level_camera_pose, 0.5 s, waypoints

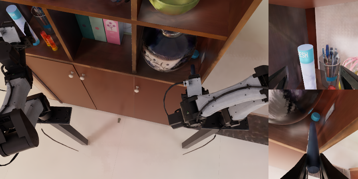R 255 793 351, 18 49 85, 93 -37 3, 20. L -476 675 565, -22 -4 97, 97 5 23, 76. Camera 918, 0 92 39, 100 0 0
R564698338518549585593463503020 L381669391478496597597505523076

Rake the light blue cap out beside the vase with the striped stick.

R566698340520545587591458501000 L378675393470501595595501530076
